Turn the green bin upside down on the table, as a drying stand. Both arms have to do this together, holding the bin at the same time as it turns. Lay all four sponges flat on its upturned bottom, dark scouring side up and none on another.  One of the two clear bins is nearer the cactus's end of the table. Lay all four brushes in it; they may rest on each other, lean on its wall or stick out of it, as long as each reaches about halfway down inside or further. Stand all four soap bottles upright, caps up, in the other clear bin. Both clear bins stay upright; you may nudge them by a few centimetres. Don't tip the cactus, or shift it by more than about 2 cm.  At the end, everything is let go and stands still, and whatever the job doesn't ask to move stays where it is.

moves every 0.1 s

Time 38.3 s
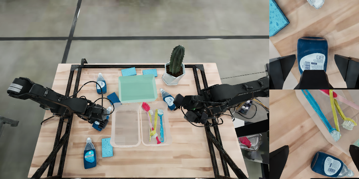C565 R561692302464593492421474555079 L442724297509599486411515544079

L502517498
L501511499
L501505499500500500472
L500503500500500500472
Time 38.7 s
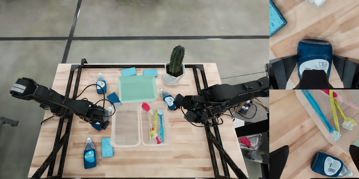C565 R561692302464593492421474555079 L442728297510598486411515544069

L500501500500500500482
L499501500500500500483
L499501500500500500483
L499501500500500500483
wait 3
L499493500499493502490
L498485500498486503490
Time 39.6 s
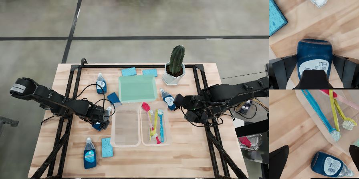C565 R561692302464593492421474555079 L442726297509599486409514539069

L495484499500477504490
L489487498502473505490
L491500498502473501490
L494511500502475496490
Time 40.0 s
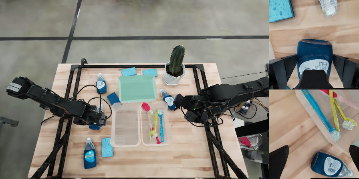C565 R561692302464593492421474555079 L438724296509599491401510505069

L498515501501483495490
L501513501500490496490
L501506501499496498514
L500502500500499499511
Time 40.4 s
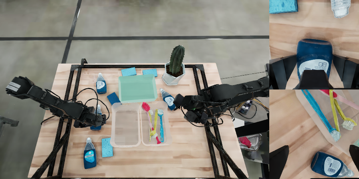C565 R561692302464593492421474555079 L438728296515599493401515492074

L499500500500500500509
L500499500
L500498504494500501500
L500497508489501501500
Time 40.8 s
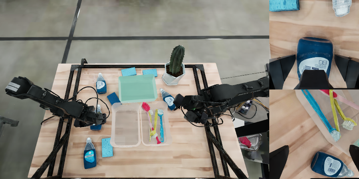C565 R561692302464593492421474555079 L438727298515598488401514490079

L498495515478502503500
L497494520470504504500
L498497521469503503500
L498501519471504502500
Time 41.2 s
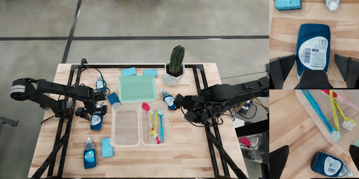C565 R561692302464593492421474555079 L437726305509587452401505491079

L499504516476502503500
L500505513480502502500
L499504508487502502500
L500502507491501501500
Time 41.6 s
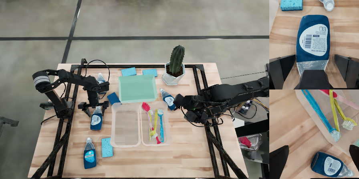C565 R561692302464593492421474555079 L437729310505573432400500493079

L500501503496501500466
L500501501499500500466
L500500499500500500477
L500500499500499500483
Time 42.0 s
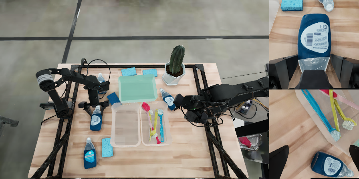C565 R561692302464593492421474555079 L437729310505571430400500493063

L500500499500500500483
L499500499500500500483
hold
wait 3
L500491503500499499490
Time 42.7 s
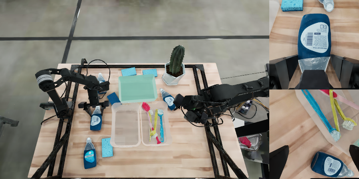C565 R561692302464593492421474555079 L437728310505571430400500493063

L500481505500498499490
L506466504502504490490
L511456502504512481490
L518453496505523471490
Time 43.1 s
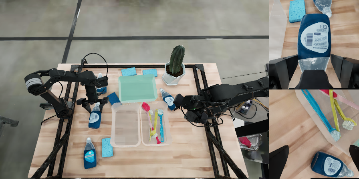C565 R561692302464593492421474555079 L440715312510572432401517503063

L522455492506529466490
L526460486507533464490
L528464484507534464490
L531467480506534465490
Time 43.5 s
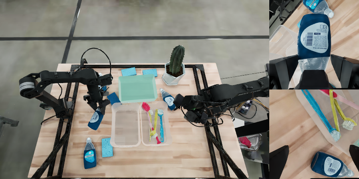C565 R561692302464593492421474555079 L451700306514572432432557547063

L533468479505534465490
L534471476504534466490
L535473475504534466490
L535477474504534465490
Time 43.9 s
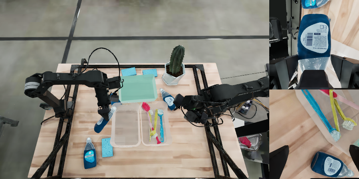C565 R561692302464593492421474555079 L465689296514570429492572569063

L536479473504534465490
L535486473504535465490
L534491473504535464490
L531502473504535464490
